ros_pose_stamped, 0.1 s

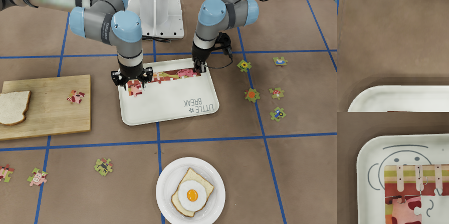R 399 -92 66, -1 -1 -100, -9 100 -1, 63. L 303 163 17, 0 0 -100, 99 11 0, 0. Camera 852 -40 828, -41 8 -91, 8 100 5
right_pose: {position: {x: 0.3991, y: -0.0920, z: 0.0663}, orientation: {x: 0.045, y: -0.999, z: 0.004, w: 0.003}}
right_gripper: {position: 0.0628}
left_pose: {position: {x: 0.3027, y: 0.1634, z: 0.0173}, orientation: {x: -0.666, y: -0.746, z: 0.000, w: 0.000}}
left_gripper: {position: 0.0000}

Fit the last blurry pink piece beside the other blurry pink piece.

right_pose: {position: {x: 0.3993, y: -0.0913, z: 0.0661}, orientation: {x: 0.045, y: -0.999, z: 0.003, w: 0.002}}
right_gripper: {position: 0.0629}
left_pose: {position: {x: 0.3030, y: 0.1654, z: 0.0163}, orientation: {x: -0.666, y: -0.746, z: 0.000, w: 0.001}}
